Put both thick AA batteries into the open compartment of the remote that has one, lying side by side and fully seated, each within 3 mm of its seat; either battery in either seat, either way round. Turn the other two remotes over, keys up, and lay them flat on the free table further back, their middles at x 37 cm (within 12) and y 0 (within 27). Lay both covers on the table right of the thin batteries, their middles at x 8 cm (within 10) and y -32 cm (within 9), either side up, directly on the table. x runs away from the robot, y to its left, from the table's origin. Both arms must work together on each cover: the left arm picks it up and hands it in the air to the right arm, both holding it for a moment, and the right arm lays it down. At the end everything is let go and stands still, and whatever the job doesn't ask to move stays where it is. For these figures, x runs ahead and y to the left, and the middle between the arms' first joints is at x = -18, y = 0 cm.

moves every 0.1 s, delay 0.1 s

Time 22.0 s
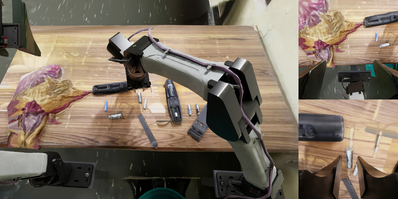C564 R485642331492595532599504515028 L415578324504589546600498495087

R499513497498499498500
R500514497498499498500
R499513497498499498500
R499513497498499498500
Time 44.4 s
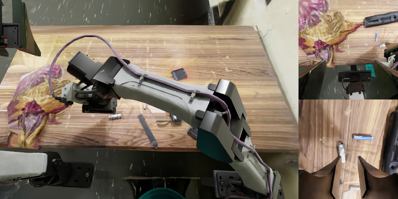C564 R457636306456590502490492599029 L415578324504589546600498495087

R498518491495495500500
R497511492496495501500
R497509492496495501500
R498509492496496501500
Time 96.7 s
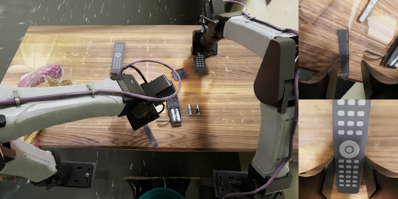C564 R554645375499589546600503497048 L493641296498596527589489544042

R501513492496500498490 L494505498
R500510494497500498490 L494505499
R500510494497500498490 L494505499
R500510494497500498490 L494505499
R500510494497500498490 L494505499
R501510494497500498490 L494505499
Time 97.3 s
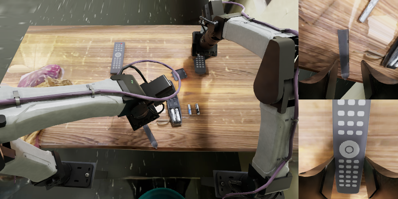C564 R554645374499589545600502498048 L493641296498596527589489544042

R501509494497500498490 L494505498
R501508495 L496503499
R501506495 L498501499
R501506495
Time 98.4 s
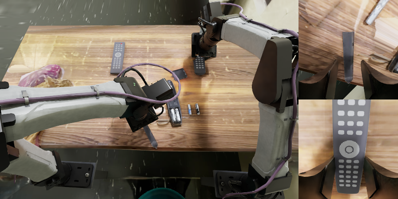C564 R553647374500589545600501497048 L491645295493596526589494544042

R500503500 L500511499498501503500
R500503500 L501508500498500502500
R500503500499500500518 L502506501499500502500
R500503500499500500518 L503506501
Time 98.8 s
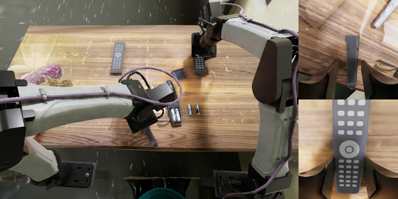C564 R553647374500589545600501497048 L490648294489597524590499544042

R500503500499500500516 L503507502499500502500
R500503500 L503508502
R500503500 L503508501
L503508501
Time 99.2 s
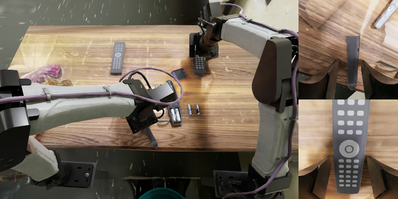C564 R553647374500590544600501497065 L490648294488597523590500544042

L503508501
L503508501
L503508501499500501460
L503508501499500501460
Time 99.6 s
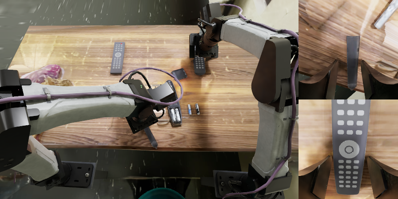C564 R553648374500590544600501497065 L490648294488597523590500544024

L502508501499500501476
L502508501499500501480
L502508501499500501480
L502508501499500501480
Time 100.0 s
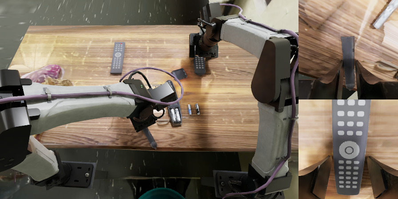C564 R553648374500590544600501497065 L490648294488597523590500544021

L502508501
L502508501
L502508501
L502508501
L502508501
L502508501
L502508501
L502508501
R500487499 L502494501
R500475499 L502481501
R499454498500500501500 L501456503500500500490
R499440495499500502500 L500433504500500499490
R492441487498499511500 L499430516503502489490
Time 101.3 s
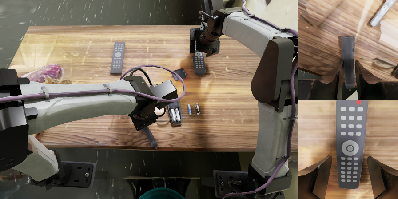C564 R553638376500589546600501498065 L492642295488597523590501544021

R485448479497498520500 L495433526505504480490
R475462469495497530500 L492447536506507472490
R468462467496497536500 L496460541507510468490
R464459469497497540500 L505471542508514464490
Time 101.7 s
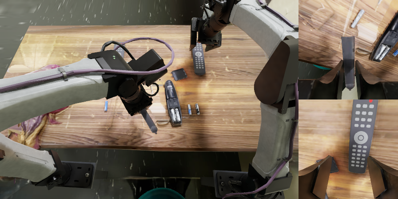C564 R547630371482589541598520500065 L488626306507595530587479545021

R459457474500497543500 L515472545511517461490
R455456478502496544500 L522466548514519458490
R454456479503496545500 L525460550517519456490
R453452480504496546500 L526455551519519454490
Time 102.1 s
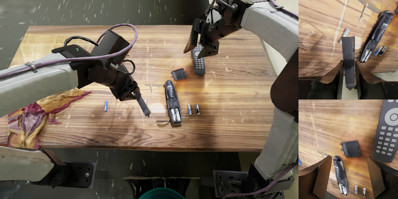C564 R537626362451580535585553498065 L486625320537587532578452540021

R452449480505496546500 L525452550520519454490
R453446481505495546500 L525452550520519454490
R454444482506495546500 L523455549520520455490
R454442481507495547500 L521456547521519455490
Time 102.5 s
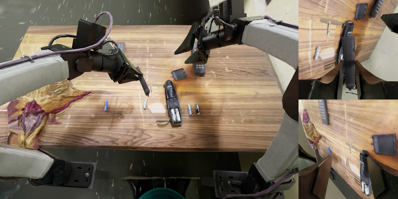C564 R525622357425557534558581494065 L489619337569562537556422528021

R456441478507494547500 L517452545522518455490
R455440476508493545500 L515449542522517455490
R457437476510492544500 L513447540522517456490
R463451479510493536500 L514455529521515464490
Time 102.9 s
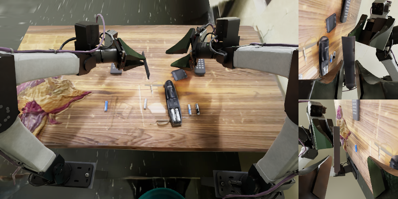C564 R513616352410526535524597492065 L493618352589529535524405519020

R468471481509494529500 L516460519522513472490
R476492483506494520500 L514465506521511481490
R484501486504496512500 L511472501519509487490
R494493490505497508500 L507475498516507491490
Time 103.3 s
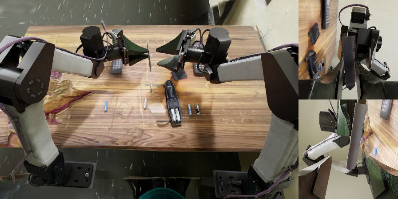C564 R504615350405505532504600496065 L496617358594509532505401512020

R499488491506498505500 L506476497514506494490
R500491492505499504500 L504477497512506495490
R500495492503499503500 L503478498512506496490
R500496492502499502500 L503480498511505497490
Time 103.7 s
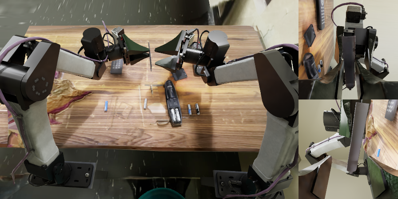C564 R504612350405501532501600500065 L497616357595506531503400509020

R500498491 L503481498510505497490
R500499491 L503482498510505497490
R500499491 L503482498510505497490
R500499491 L502482498510505497490
R500499491 L503482498510505497490
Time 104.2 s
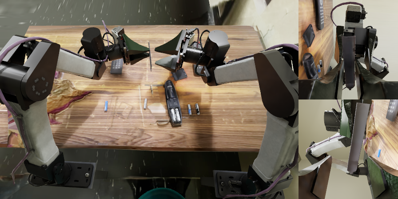C564 R504612350405501532501600500065 L497616357595505531503400508020

R500498493 L503482498510505497490
R500496495 L502482498510505497490
R500495497 L502482498510505497490
R500496498 L503482498510505497490
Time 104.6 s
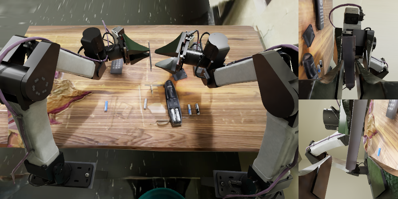C564 R504613348405500532500600500065 L497616357595505531503400508020

R500496498 L503482498510505497490
R500496498 L502483498510505497490
R500496498 L502483498510505497490
R500496498 L502483498509505497490
R500496498 L502483498509505497490
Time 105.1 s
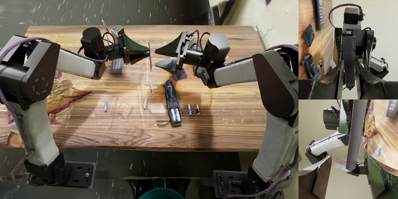C564 R504613348405500532500600500065 L497616357595505531503400508020

R500496498 L503483498509505498490
R500496498 L502483498510505498490
R500497498 L502483498509505498490
R500496498 L502483498509505498490
R500497498 L503483498509505498490
R500496499 L502483498509505498490
R498497498 L503488498507504498490
R497497498 L504492497505503499490
R496497497 L505495497503503499490
R497498498501499500500 L505498497502502500490
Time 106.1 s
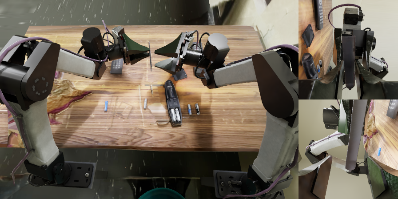C564 R503613348405500531500600500065 L498616357595505531502400508020

R498498499 L504500498501501500490
R497499498 L505499497
R495500497500499500500 L506498495502502500490
R494501497 L506498494502503500490
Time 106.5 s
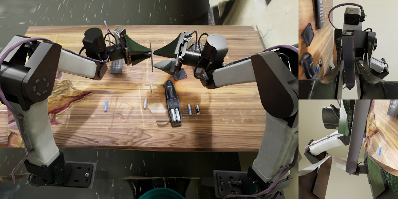C564 R502613347405500530500600500065 L499616356595506530503400509020

R497501499500499500460 L504498495502503500490
R499501501500500500460 L501497497503502499490
R501501502500500500460 L500496498503502499490
R500495502502500501474 L500498499504502500490
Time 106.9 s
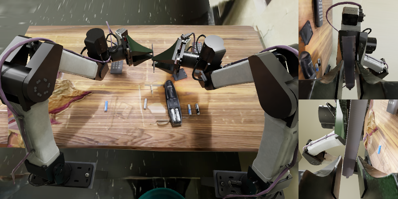C564 R501614346404501529501600498023 L500616356596506529502401511020

R500495502502500501478 L500498499504502500490
R500495502502500501478 L500498499504502500490
R500495502502500501478 L500498499504502500490
R500495502 L500498499504502500490
R500495502 L500498499504502500490
R500495502 L499499499504501500490
R500495502 L499499500504501500490
R500495502 L500499500504501500490
R500495502 L500499500504501500490
R500495502 L500499500504501500490
R500495502 L500499500504501500490
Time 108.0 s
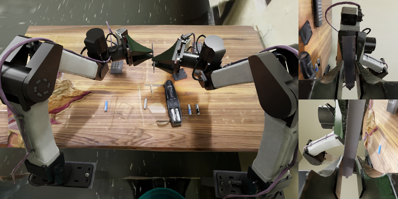C564 R501614346404501529500600497023 L500616356596505529502401511020

R500495502 L500499500504501500490
R500496502 L500500500503501500490
R500496502 L499500500
R500496502 L499501500
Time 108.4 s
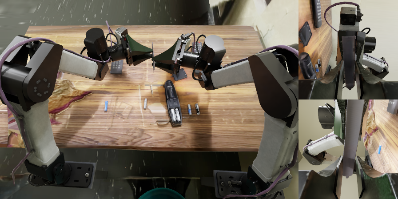C564 R501614346404501529500600498022 L500615356596504529502400508020

R500497502
R500497502
R500497502 L500502499
R500497502 L500502499
R500497502 L500502499
R500497502 L500502499
R501498501 L500503498
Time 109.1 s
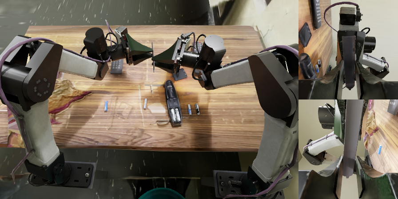C564 R501614346404500529500600499022 L500615356596504529502400507020

R501498500 L500503498
R500498500 L500503498
L500503498
R500498500 L500503498
L500503498
L500503498
L500503498499501501524
L500503498499501501524
L500503498499501501521
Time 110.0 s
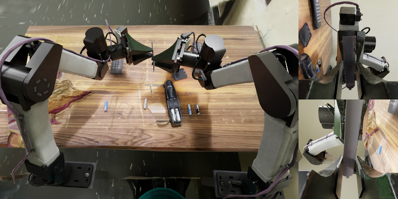C564 R500612346404499528499600501022 L500616356596504529503400506042

R500503499
R500504499
R501504500
R501504500
R501504500
R500504500
R514504501 L488499500
R527505503498502498490 L475499501498499500500
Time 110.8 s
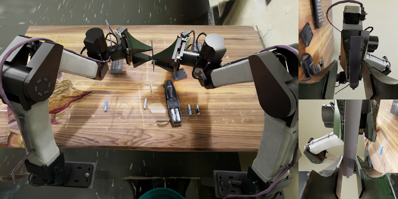C564 R500612346404499528499600501022 L500616355596504528503400506044

R542509497498502491490 L477501500504501504500
R557513492498504484490 L479501503509502508500
R559519479496502476490 L501496501519507512504
R554524467494500470490 L519490499527512516500
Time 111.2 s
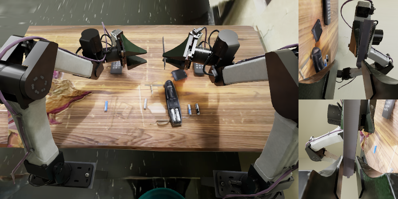C564 R515610349406506534508599507021 L494623355596512525511401507045

R550536460491499467490 L529483502533514517506
R552547454486499465490 L533483500535515519500
R558549452485500463490 L531488499534514520506
R563543452487501460490 L528491502533512521500
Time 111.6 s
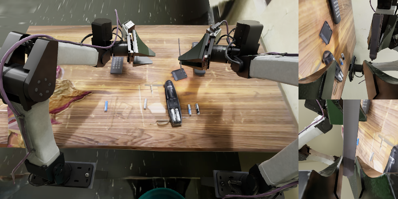C564 R528614343411529535534594507021 L504622355596524512526407476052

R566538449489501459490 L526495504533511521505
R565535445489500459490 L525500505532511522500
R562535442488499461490 L525506505531510523505
R559535443487499462490 L525514505530510524500
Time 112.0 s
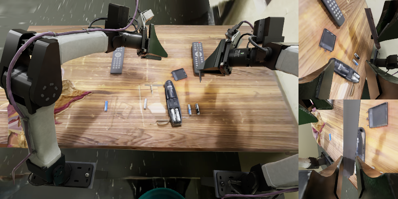C564 R547620337429558541565576504021 L514619355592538508535425444057

R558533444487499463490 L524519505529510525506
R558530444488500464490 L524520506529510525500
R558529443488500465490 L523516508530509525505
R558532440486501465490 L523513509530509524500
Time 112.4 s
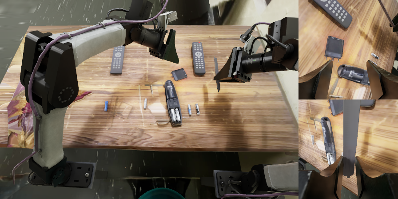C564 R563624331454577544587550503021 L525625353583556507539452422064

R558535438485501465490 L523511510531509524505
R558535438484501465490 L522511511531509523500
R555536441485501467490 L518515511528508521505
R551537444486501470490 L515518512526506519500
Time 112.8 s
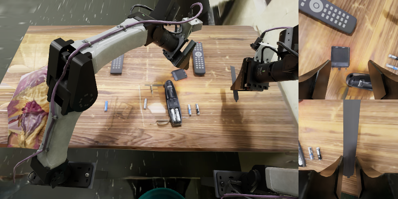C564 R577629323479587544597524499021 L533628352573568512534479408069

R537543452487500478490 L507524514519503514500
R525546464489500485490 L502527516514500509500
R514542473491499491490 L500523517510497504500
R509538477491499494490 L501520516509496501500
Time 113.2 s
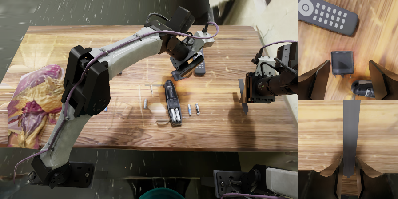C564 R586639316496591540600506497021 L536637351564576515527496404071

R506535478490499496490 L502512516508496499500
R505535475490499497490 L504504517508496498500
R503529473489499497490 L506496517508496497500
R503524472489499498490 L506495516507496497500
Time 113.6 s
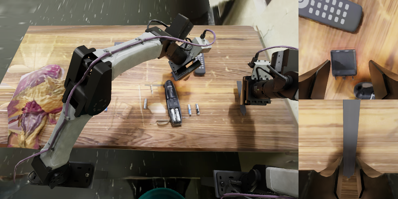C564 R587645317498591542600503497021 L535642351562577517527499404071

R503519472489499498490 L505496515506496497500
R502519471488499498490 L504496515506496497500
R501520469487500499490 L505496515506496497500
R501520468487500499490 L505496514506496497500
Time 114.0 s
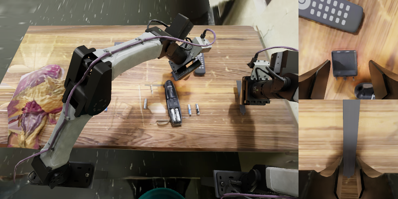C564 R588645318499590544600502497021 L535642351562577517527499404071

R501520468487500499490 L505496514506496497500
R501520467486500499490 L505496514506496497500
R501520467486500499490 L505497514506496497500
R501520467486500499490 L504497514506496498500
R501520467486500499490 L504497512505496498500
R501520467486500499490 L503498510504497498500
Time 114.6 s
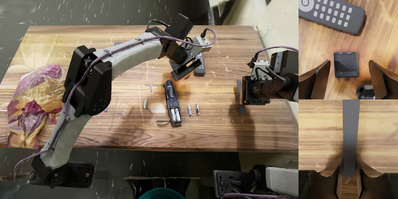C564 R588645318499590544600502497021 L536642352562576519528501404071

R501520467486500499490 L503497510504497498500
R501518469487499499490 L503498510504497498500
R500513474489499500490 L504498509504497498500
R499509480491500500490 L504498510504497498500
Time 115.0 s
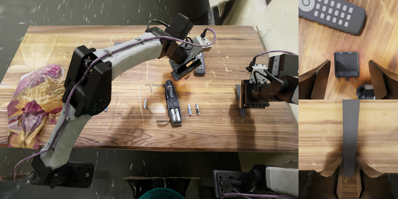C564 R588648315500592540600501497021 L536642353562576519528501404071

R499509480492500500490 L503498510504497498500
R500508480492500500490 L503498510503497498500
R499508480492500500490 L503498509503497498500
R499509480492500500490 L504498509503497498500
R499509480492500500490 L504497509504497498500
R499509480492500500490 L504497509504497498500
R499509479491500500490 L504497509504497498500
R499509479491500500490 L503497510503497498500
R500508481492500500490 L503497510503497498500
R500508481492500500490 L503497508503497498500
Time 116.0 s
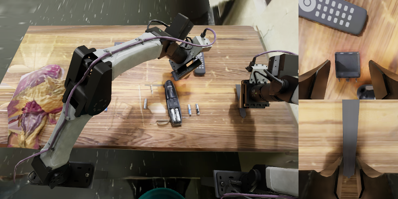C564 R588648315500592540600501498021 L536642353562576520529501404071

R499508481492500500490 L504497507503498498500
R499508481492500500490 L503497507503498498500
R500508481492500500490 L503497507502498498500
R500508481492500500490 L503497507502498498500
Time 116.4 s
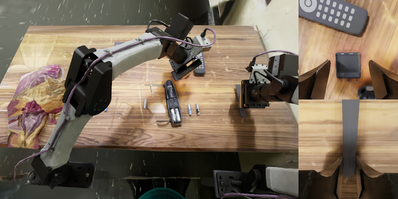C564 R588648315500592540600501498021 L536642353562576520529502404071

R500503491496500500518 L499501505501498499500
R500498499500500501518 L496503504500499501500
R500498500500500501516 L496504503
R500498499 L496506503499499501500
R499498499 L495508504
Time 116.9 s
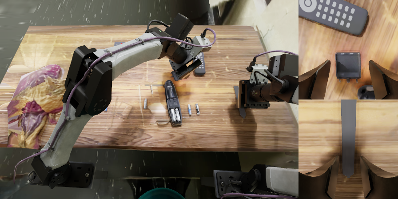C564 R588648315500592540600501497038 L536642353562576520528502404071

R498498499 L494513503498498502500
R498498499 L494516503497498502500
R498498499 L494513503498498502500
R498498499 L494513503498498502500
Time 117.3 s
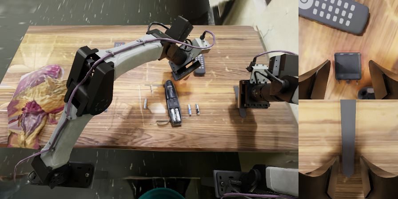C564 R588648315500592540600501498038 L535646353560578519529501404071

R498498499 L495510503
R498498499 L495511503498498502500
R498498499 L494512503498498502500
R499498500 L494514503498498502500
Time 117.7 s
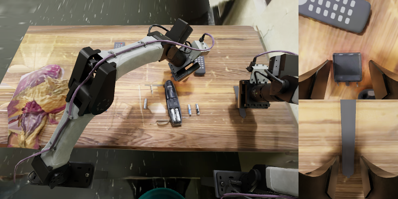C564 R588648315500592540600501498038 L535647353560578518529500404071

R499498500 L493516503497498502500
L493517502497498503500
L493517502497498503500
L493517503497498503500
L493517502497498503500
L493517502497498503500
L493517502497498503460
R500498501 L493517502497498503460
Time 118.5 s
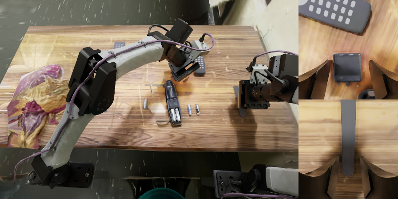C564 R588648315500592539600501498038 L535647353560578518529500404057

R500498502 L492517502497498503460
R500498503 L492517501497498503460
R500498503 L492517501497498503460
R500498503 L492518501497498503460
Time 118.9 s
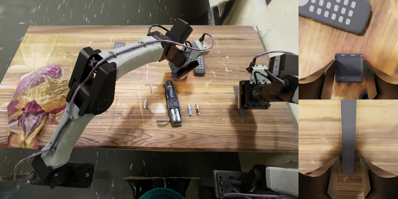C564 R588648314500592539600501498038 L535647353560578518529500404051

R500498504 L492518501497498503490
R500498504 L492517501497498503490
R500498504 L492517501497498503490
R500498504 L492517501497498503490
R500498504 L492518501497498503490
R500498504 L492517501497498503490
R500498503 L492517501497498503490
R500499503 L492517501497498503490
R500499503 L493517501497498503490
R500499503 L492517501497498503490
R500499503 L493517501497498503490
R500499503 L493517501497498503490
R500499503 L493517501497498503490
R500499503 L493517501497498503490
R500499503 L493517501497498503490
R500499503 L493517501497498503490
R500499503 L493517501497498503490
R500499502 L492517501497498503490
R500499502 L493517501497498503490
R500499502 L493517501497498503490
R500499502 L493517501497498503490
R500499502 L493517501497498503490
R500499502 L493517501497498503490
R500499502 L493517501497498503490
R500499502 L492517501497498503490
L486505499498499503490
L480494497498499502490
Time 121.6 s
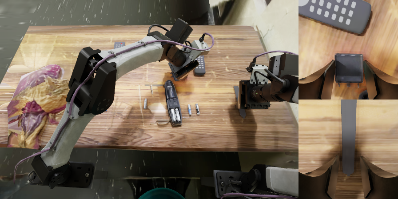C564 R588647314500592539600501498038 L535647353560578518528500404051

L470478493
L461462490
L458446489499499501490
L461430487500499498490
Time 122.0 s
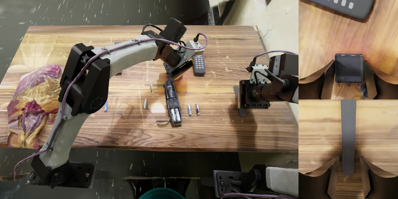C564 R588647315500592539600501498038 L527647352558580517530498405051

R500488500 L472423491499496488490
R500476499 L481421496496492479490
R497454498 L486431499492487473490
R494440493497499502500 L491441504489484469490
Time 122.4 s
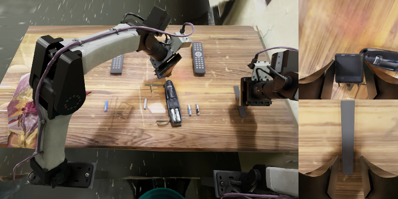C564 R589643317500591542600501498038 L515635350560579515536491407051

R476446495495499512506 L496446504487482467490
R459460495491498522506 L501443505487482465490
R441480496488496532510 L503438506488482464490
R430491499486495538507 L503432508490481463490
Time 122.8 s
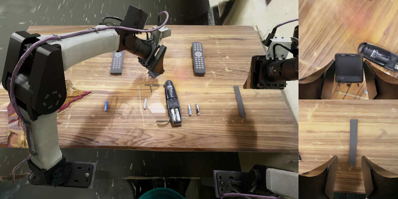C564 R585622324492587548600509500044 L508634351571568515550465421051

R426496504486495541511 L502430509491481463490
R424493507487496542507 L501430509491481463490
R424487512489496543510 L500430509491481462490
R424483515491497543507 L499430509492482463490
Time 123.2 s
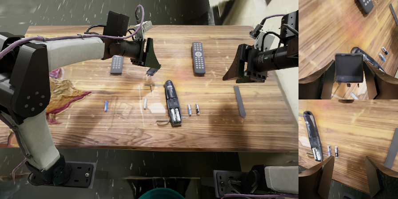C564 R565619329459582541590543503057 L504630352582552523555439443051

R425481520493497543511 L497429509492482463490
R426479524495497543507 L497426510493482463490
R427477527496497543510 L495425509494481463490
R428477527496496543507 L494425508494481464490
